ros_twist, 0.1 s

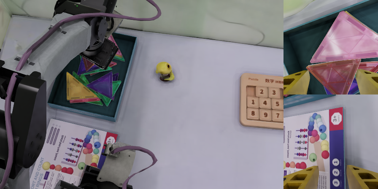R 154 92 59, 53 22 -82, -11 -94 -33, 34. L 449 165 39, 27 14 -95, -36 -90 -24, 56. Camera 56 -2 817, 35 4 -94, 11 -99 0

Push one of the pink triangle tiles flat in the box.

right_twist: {linear: {x: 0.000, y: 0.000, z: 0.000}, angular: {x: 0.00, y: 0.00, z: 0.00}}
right_gripper: {position: 0.034}
left_twist: {linear: {x: -0.005, y: -0.010, z: 0.013}, angular: {x: -0.04, y: 0.03, z: -0.08}}
left_gripper: {position: 0.057}
